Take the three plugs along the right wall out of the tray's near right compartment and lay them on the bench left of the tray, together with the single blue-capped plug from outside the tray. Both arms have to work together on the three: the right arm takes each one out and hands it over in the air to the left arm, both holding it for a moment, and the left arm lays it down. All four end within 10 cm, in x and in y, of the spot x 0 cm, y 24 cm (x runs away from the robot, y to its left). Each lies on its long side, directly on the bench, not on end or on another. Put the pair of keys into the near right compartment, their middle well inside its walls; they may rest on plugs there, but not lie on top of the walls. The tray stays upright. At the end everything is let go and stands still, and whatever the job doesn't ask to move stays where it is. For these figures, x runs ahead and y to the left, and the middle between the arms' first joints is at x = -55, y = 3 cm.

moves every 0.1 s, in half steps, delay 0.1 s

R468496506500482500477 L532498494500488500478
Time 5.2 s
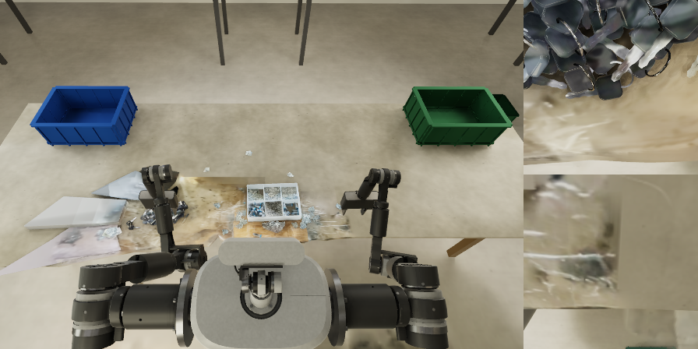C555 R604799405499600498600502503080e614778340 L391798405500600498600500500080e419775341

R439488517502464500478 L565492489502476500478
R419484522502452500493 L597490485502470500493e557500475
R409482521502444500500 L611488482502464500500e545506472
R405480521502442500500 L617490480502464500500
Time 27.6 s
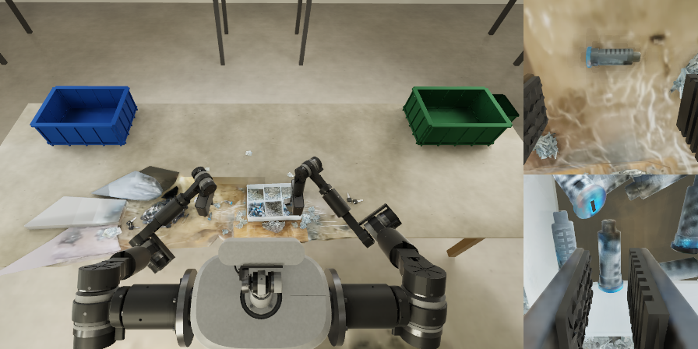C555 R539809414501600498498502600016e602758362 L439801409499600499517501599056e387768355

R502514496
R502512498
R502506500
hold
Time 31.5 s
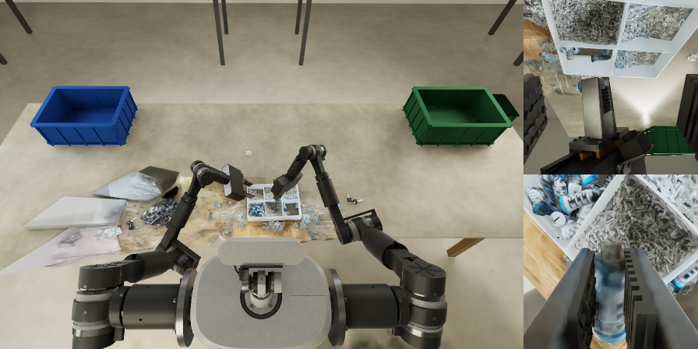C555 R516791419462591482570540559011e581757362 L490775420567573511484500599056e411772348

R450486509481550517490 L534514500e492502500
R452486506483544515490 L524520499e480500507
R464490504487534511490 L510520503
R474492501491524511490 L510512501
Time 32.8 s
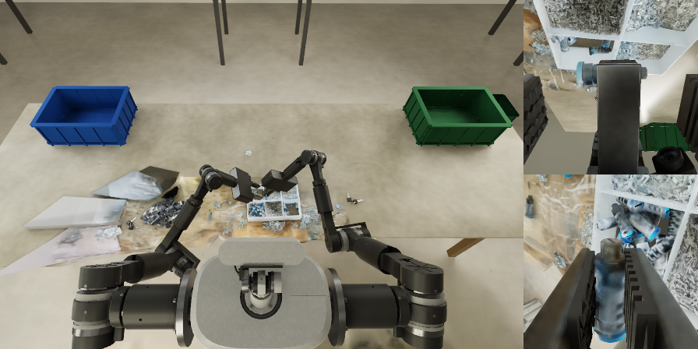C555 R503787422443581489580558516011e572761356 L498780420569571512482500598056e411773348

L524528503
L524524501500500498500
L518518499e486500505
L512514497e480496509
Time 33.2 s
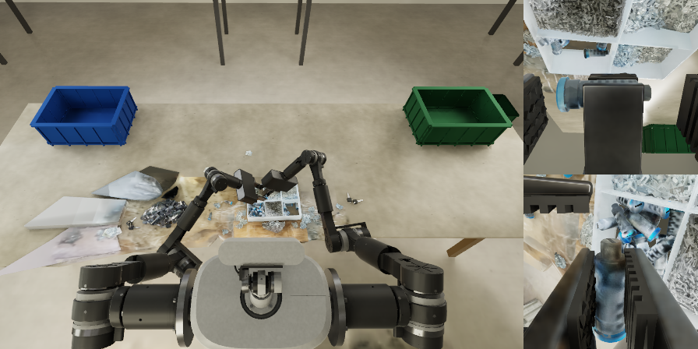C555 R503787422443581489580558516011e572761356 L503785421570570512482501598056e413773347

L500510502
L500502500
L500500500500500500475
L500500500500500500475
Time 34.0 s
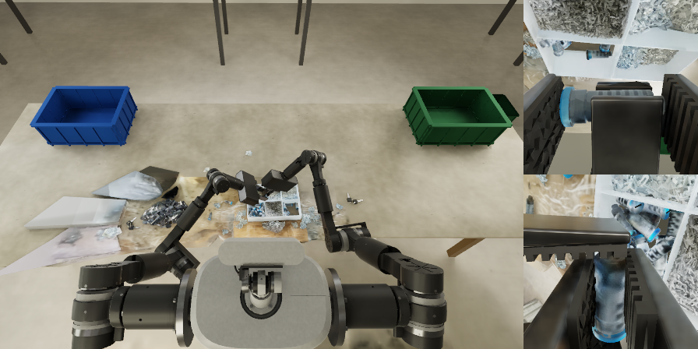C555 R503787422443581489580558516011e573761356 L504786421570571512482501598039e411773348

hold
hold
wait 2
R500500500500500500514 L502498500
R500500502500500500513 L502494502
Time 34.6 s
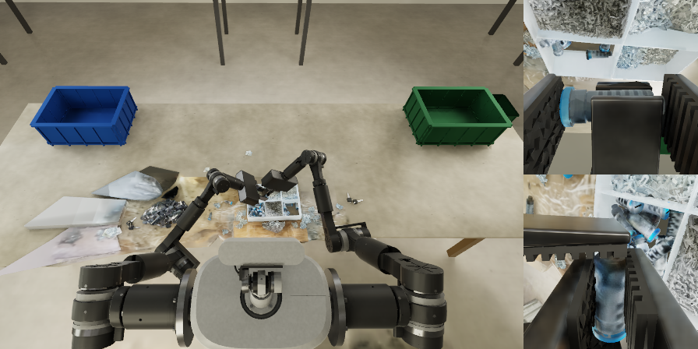C555 R503787422443581489580558516015e573761356 L504786421570571512482501598039e411773348

R520476505500500498505 L502496502
R540452508
R567474511505502480510e545486526 L470492494498504506490e475492513
R585508508508504462510e553488525 L441482487499506514490e461488520
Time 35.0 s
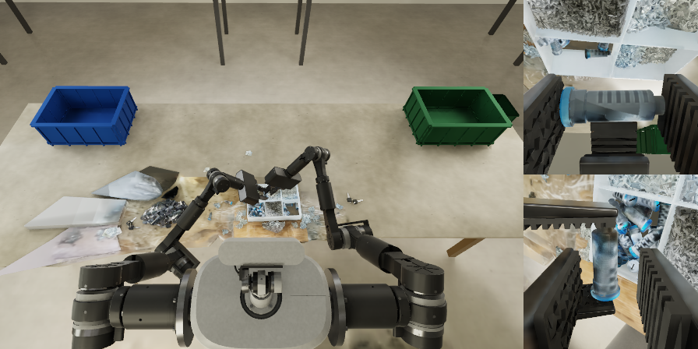C555 R509782422446583488582555515028e575760359 L503786421569571511483501599039e410772349

R594530505511502451500 L411504487502512530490
R592540503511502447500 L395530481502518540490
R582540504508502454500 L385538484502518546490
R572536502508502460500 L381542482501520550490e471484518
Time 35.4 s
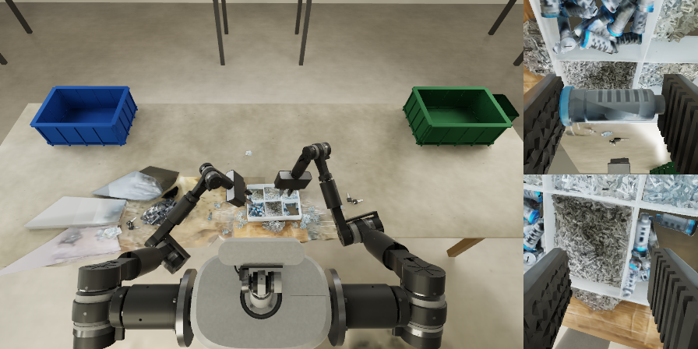C555 R528789423479598495596522516034e585758362 L484789416551586504493499600039e400769354

R554544501506500470500 L381544484501520550490e480490509
R538554498503500478500 L389542484500518546490
R520548497501500488500 L397544483500518542490
R506542498 L407544485500516538490
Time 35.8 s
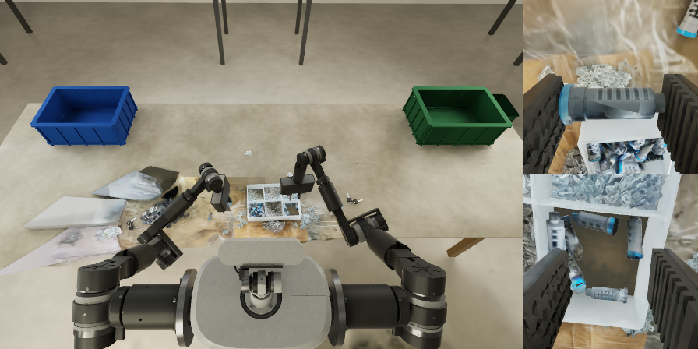C555 R538798423499600500599501516034e589759362 L459798412518598499510499600039e394766357

R502530498 L439556487501510524490e481514485
R502522498 L468568492501506514490e495526472
R500512500 L485564489498502506490
L496554494
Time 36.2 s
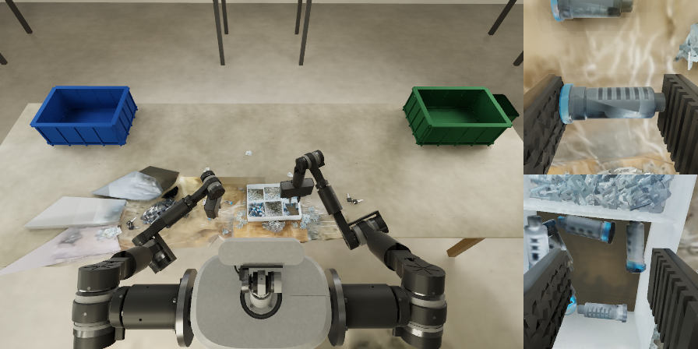C555 R539804423500600500599500515034e589761360 L448810410501600500517500599039e389768355

L500538498
L498526496
L500514498
L500504498
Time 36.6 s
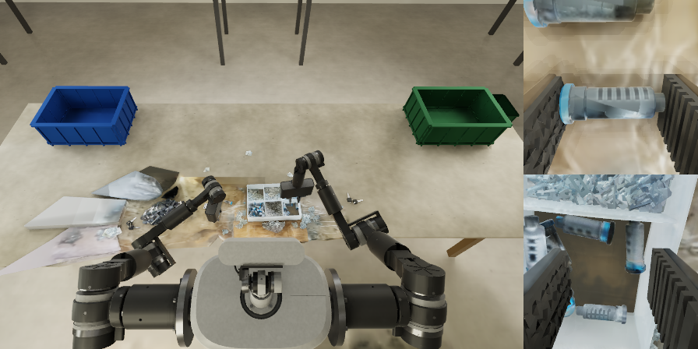C555 R539804423500600500599500515034e589761360 L448817410501600500516500599039e389770353

hold
hold
R508518500500498500466 L502498502500500500518
R514536497500494500466 L504494502500500500518
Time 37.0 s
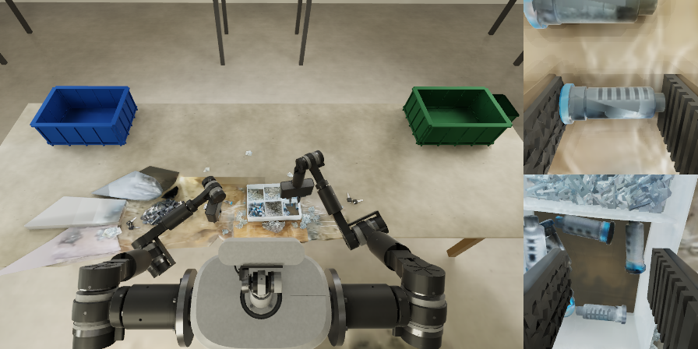C555 R539805423500600500599500516025e589761360 L447817410501600499516500599044e389770353

R516542495498496500483 L506488502500500500506
R516540497 L504484500
R512530497 L502472502
R508522498 L500460502
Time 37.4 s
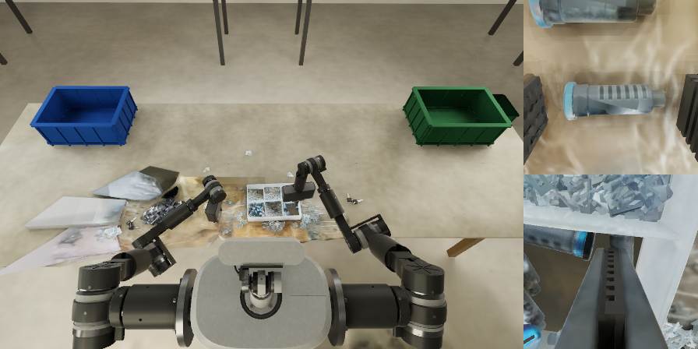C555 R542812423500600500598500518000e592763358 L447815410500600499517501599056e389769353

R504510500 L502452502
L502450504
L502454504e518494509
L502460502e520496505
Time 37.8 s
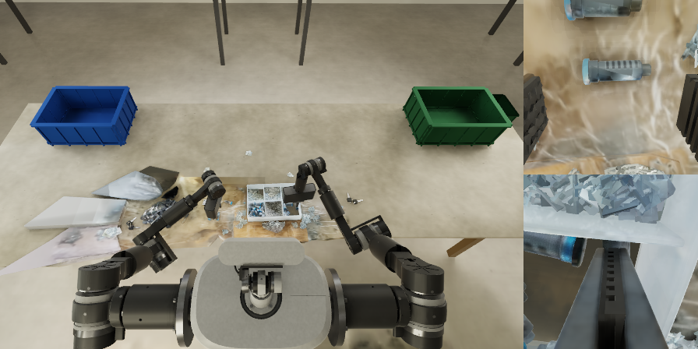C555 R542814423500600500598500518000e592764357 L448806409499600499517501599056e390767356

L504478500
L502494502
hold
hold
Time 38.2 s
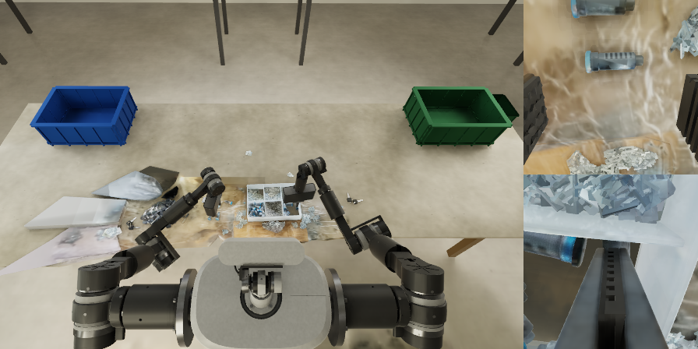C555 R542814423500600500598500518000e592764357 L448802410500600499517501599056e392767357

R500502494
R499502490
R499502490
R499502490500502500500
R499502490500504500500
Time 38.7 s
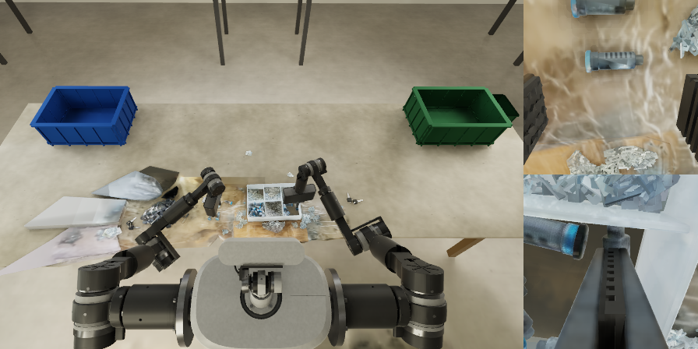C555 R542814422499600500598501518000e593765356 L448802410500600499517501599056e392767357

R499502490500504500500
R499502490500504500500
R499502490500504500500
R497502490500504500500
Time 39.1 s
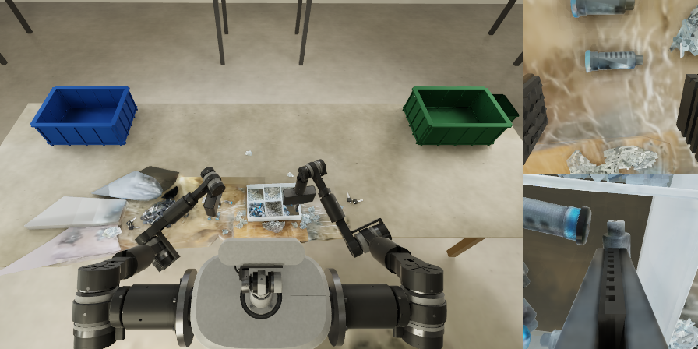C555 R542814420499600501599501516000e593766355 L448802410500600499517501599056e392767357

R497502490500504500500
R497502490500504500500
R497502490500504500500
R493500490498506500500
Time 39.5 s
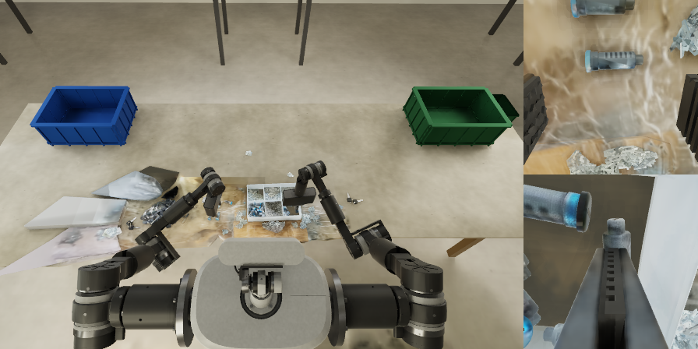C555 R542814418500600501599500512000e593767354 L448802410500600499517501599056e392767357

R487500491
R487500491500504500500
R489500491500506500500
R494502494
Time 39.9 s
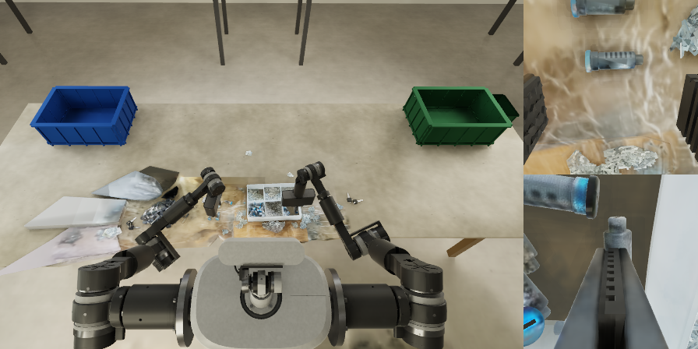C555 R541814417500600501600500508000e592768353 L448802410500600499517501599056e392767357

hold
R500484502
R498470506
R502468508500496500516
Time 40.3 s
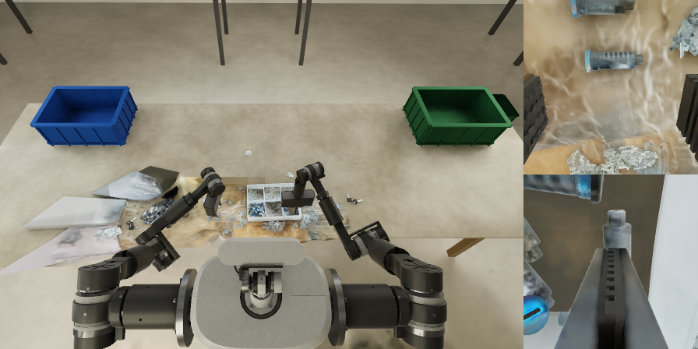C555 R540813416500600499600500508000e591768353 L448802410500600499517501599056e392767357

R508468508500492500516
R506486506502496500507
R502506502
R500512498
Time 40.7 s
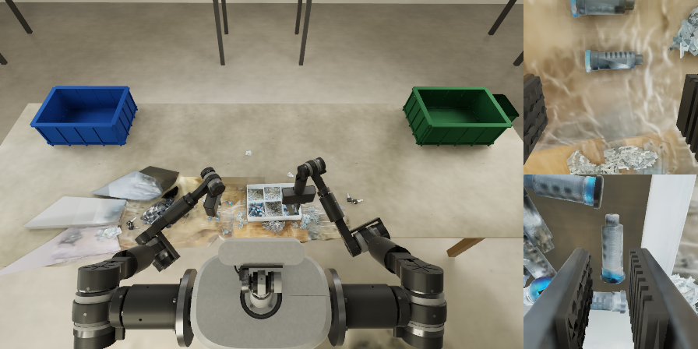C555 R541809417500600499599500511016e592766355 L448802410500600499517501599056e392767357

R500512498
R500506498
hold
hold
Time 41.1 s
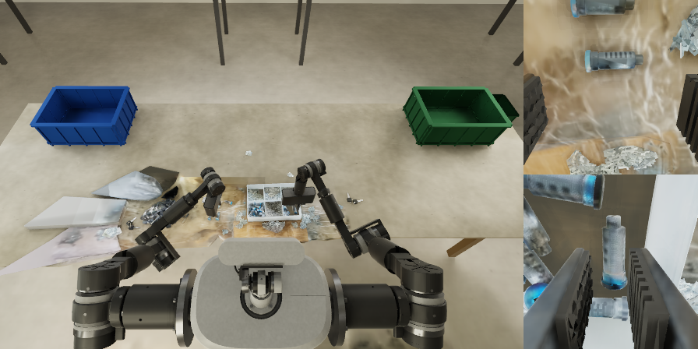C555 R541810417500600500599500510016e592767354 L448802410500600499517501599056e392767357

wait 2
R500510504
R500518506500498502500
R502522504
R504524502
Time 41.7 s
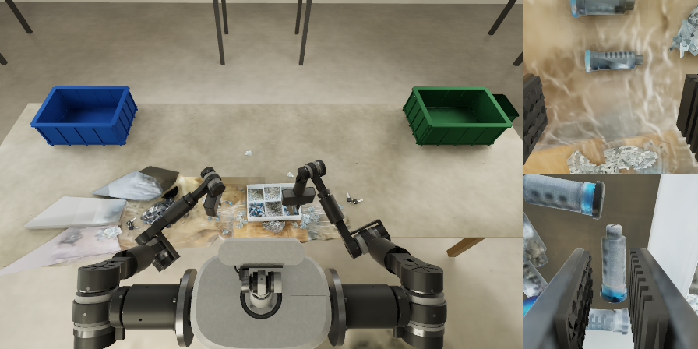C555 R541812418499600500599501511016e592767354 L448802410500600499517501599056e392767357

R502522500
R500520498
R500512498
hold
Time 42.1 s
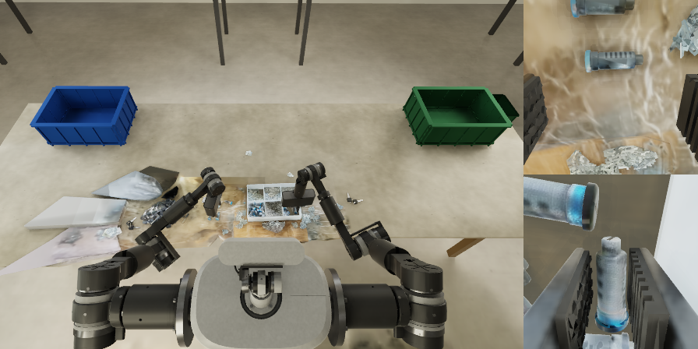C555 R541817418499600500599501511016e592768353 L448802410500600499517501599056e392766357

R500500500500500500490
R500498500500500500490
R500500500500500500495
R500500500500500500495
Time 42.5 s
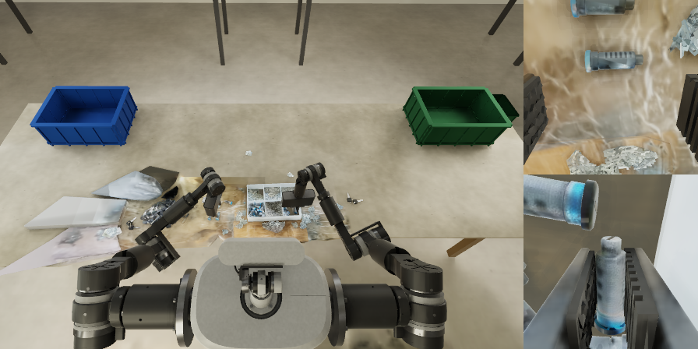C555 R541817418499600500599501511011e592768353 L448802410500600499517501599056e393767357

R500498500500500500495
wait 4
R496492502 L524488503499496488500
R492484502 L548474507499490476500
R494464502 L565460513500486468500
R496446502 L577450514500484462500
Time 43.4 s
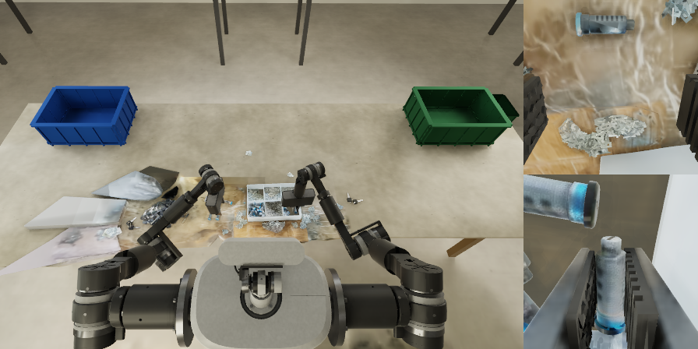C555 R541815417500600499599501511011e592767354 L455798411512599499512499599056e395767356

R490424505500500504490 L583442516500482456500
R482410505500498506490 L587440517502480454500
R445424513497496524490 L585442516500482456500
R407442517494496542490 L581446514500484460500
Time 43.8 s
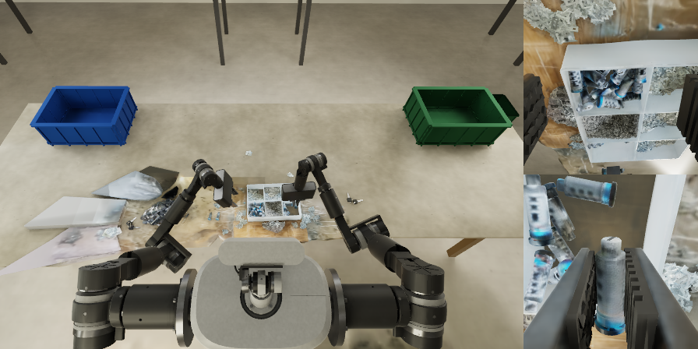C555 R537800418494600498599506513011e590763358 L473786415543590504497497600056e403769353

R402462511494496544490 L571452514500484464500
R406476505494496542490 L565460511498488468500
R418482502492496536490 L559478509499490474500
R428482504494496532490 L553494511501492480500
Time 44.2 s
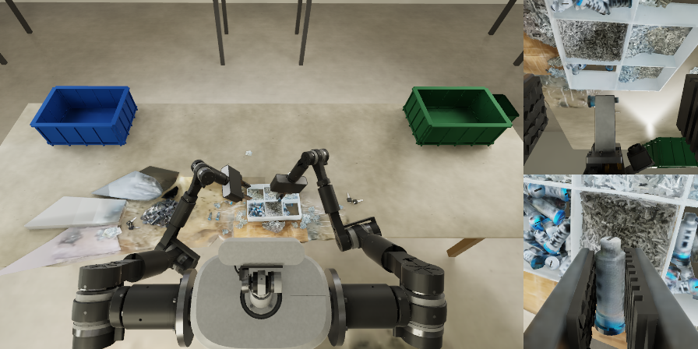C555 R517791421463593494592537515011e582762358 L488776418564576510486499599056e411772349

R440482505495498526490 L542512506499496490500e496506492
R450486503495498520490 L532524498e484502501
R464490502497498514490 L518522501
R474494501499498512490 L514516501
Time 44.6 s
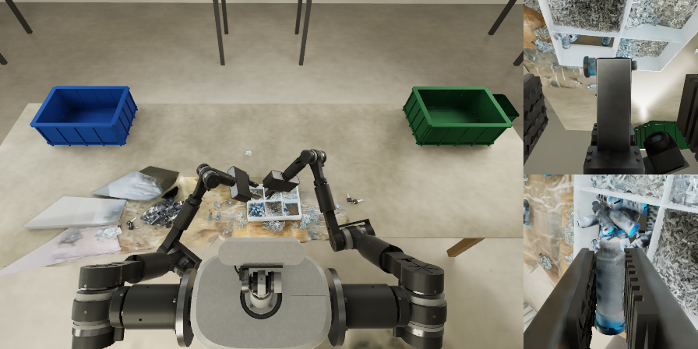C555 R505788422447584490583554515011e576761357 L496778420569571512482500598056e413773347

R486496501500498506490 L506508500
Le486500503
Le486500503
hold
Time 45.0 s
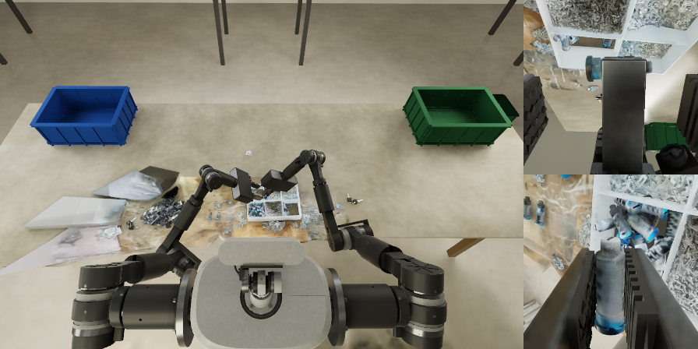C555 R503787422444582489581557516011e575761357 L498779419569571512483501598056e412773347

hold
hold
L512514505
L524526509500500498500
L524528505
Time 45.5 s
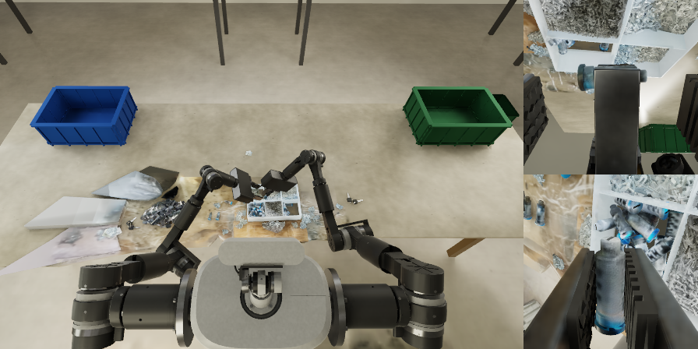C555 R503787422444582489581557516011e575761357 L499781421569571512482501598056e412773347

L522524503e492500502
L516520503e484498505
L508518502500498500500
L504508502
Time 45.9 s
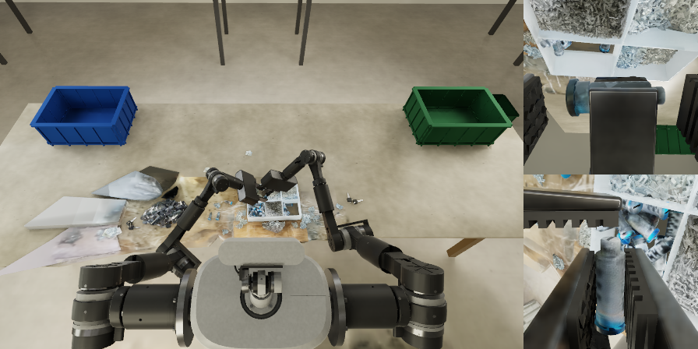C555 R503787422444582489581557516011e575761357 L503786422570570512482501598056e412773347

hold
L500500500500500500475
L500500500500500500475
L500500500500500500491
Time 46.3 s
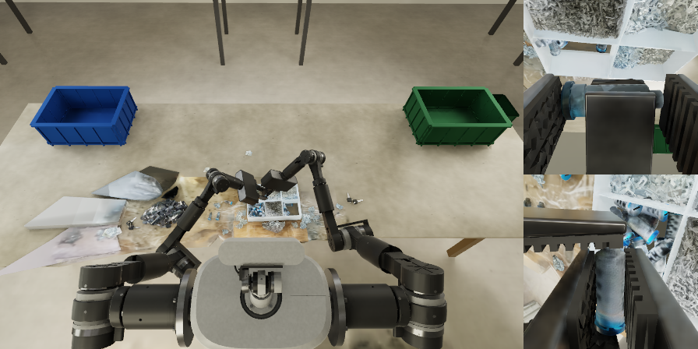C555 R503787422444582489581557516011e575761357 L504786422570570513482501598040e412773347

L500500500500500500492
L500500500500500500492
L500500500500500500493
hold
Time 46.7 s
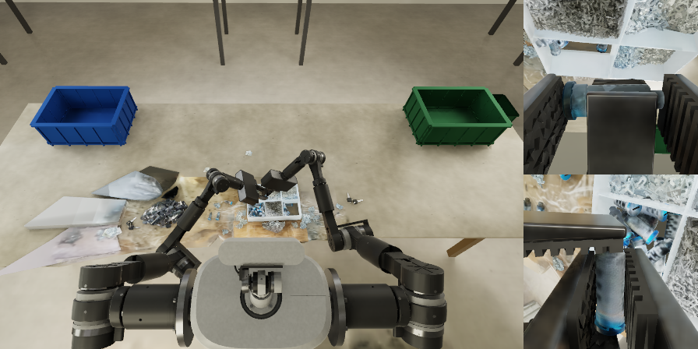C555 R503787422444582489581557516011e575761357 L504786422570570513482501598039e412773347

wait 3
R504502502498500500514 L498500500
R506502502500500500513 L496498502
R526472507500502500505
R545444512500504498500 Le483494511
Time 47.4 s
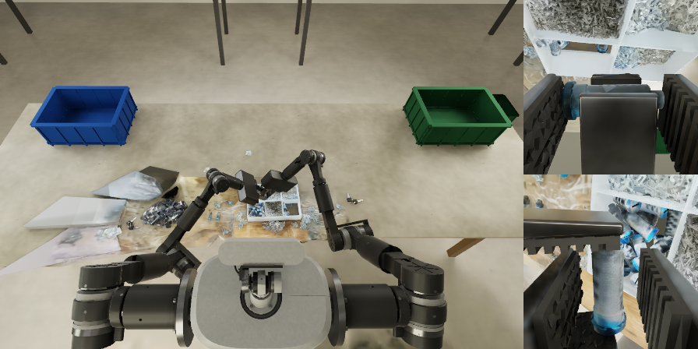C555 R504787422444582488581557515024e576761358 L504786422570570513482501598039e411773348

R581466514499520484526 L474492493500504508490e469490518
R609496512496534470526e554508505 L443484489501506516490
R621514510494542464510e556510503 L425502486501512528490
R627520509494546460500 L409530481500518544490
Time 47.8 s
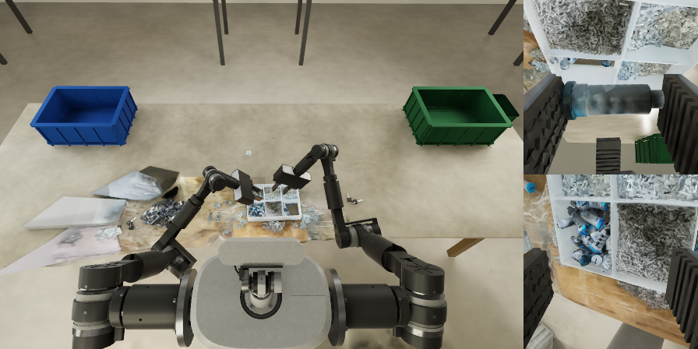C555 R522782424455589495590544497050e583760360 L496786420564577510486500599039e406771351

R627516511494546460500 L397542479501522552490
R627512513494544460500 L393546480501522552490e477478525
R627512511494544464500 L395544481501520552490e485484517
R627514509494546464500 L407540477501520548490
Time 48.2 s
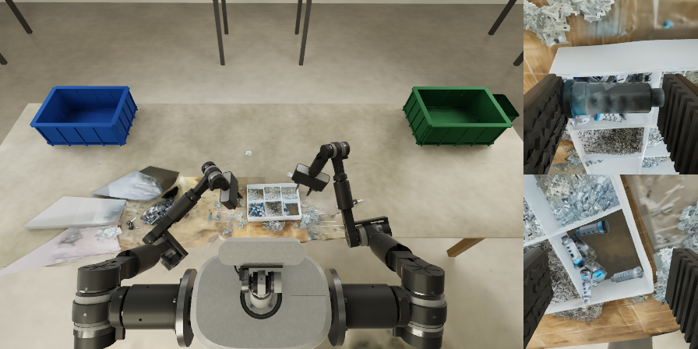C555 R550786426484599500592515463050e593761361 L473795415531595502503497600039e399766357

R625520508495546476500 L425540482500518540490
R623520508497546488500 L433546485500514534490
R629522507498548494500e543520482 L459556490501508520490
R629520507500548498500e539520480 L482566493501504510490e503528472
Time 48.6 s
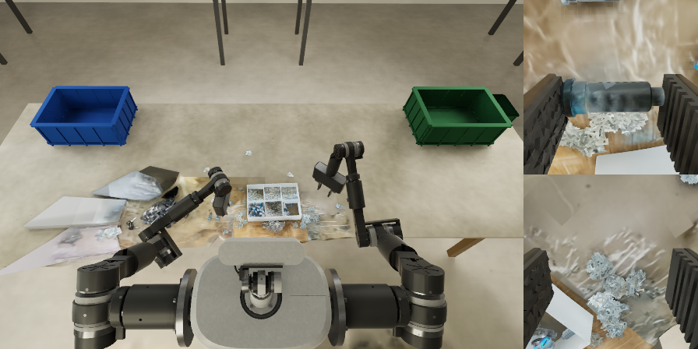C555 R576789428500600499574500433050e603762360 L458804411504600500516499599039e395764359

R624522506500550500500 L492560492e512530469
R622522506500548500500 L504550492
R614520506500542500500 L500534496
R604520505500540500500 L498522498
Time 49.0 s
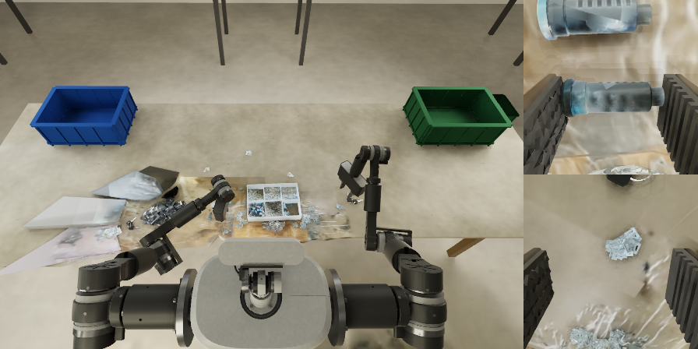C555 R602793429500600500545500411050e611765357 L456815410499600500517500598039e396769355

R578532502500530500500 L500512498
R556546501498520500500 L500504498e508506492
R526552499498512500500 Le508506494
R500550496 L502504498
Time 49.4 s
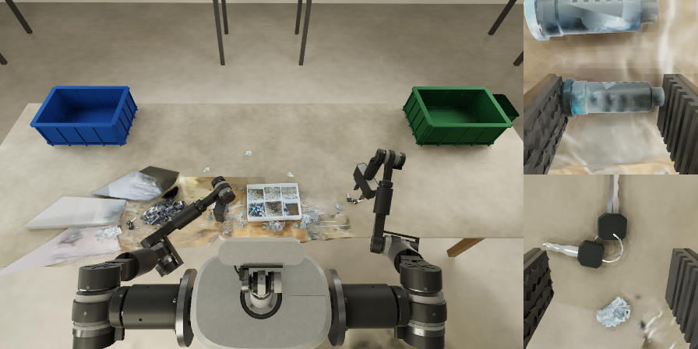C555 R617801430500600500527500404050e616767354 L456816410499600500518500598039e397770354

R494538496
R498528498
R500514500
R500504498
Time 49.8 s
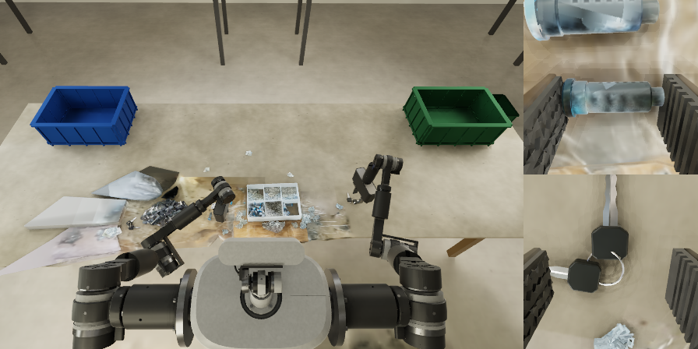C555 R617808430500600499525500403050e615769352 L456816410500600500517500598039e397770353

hold
hold
hold
R504516502502502500481 L504500500500500500518
R510530505502504500481 L506496500500500500518
